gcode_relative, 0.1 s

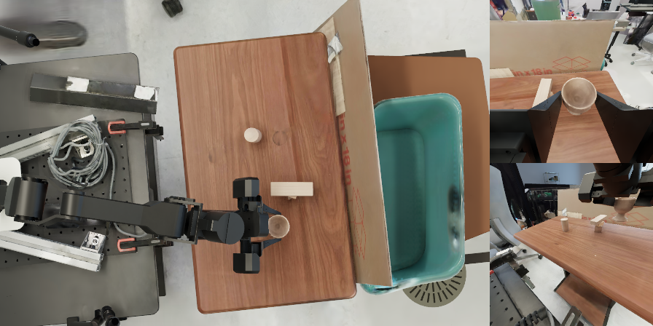R 610 -107 122, 82 -5 -57, -6 -100 1, 45. Camera 558 -137 1533, 0 11 -99, 100 -6 -1

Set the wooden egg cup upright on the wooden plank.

G91 G1 X9.9 Y20.4 Z6.9 A-0.2 B-0.6 C0.4 S39.3
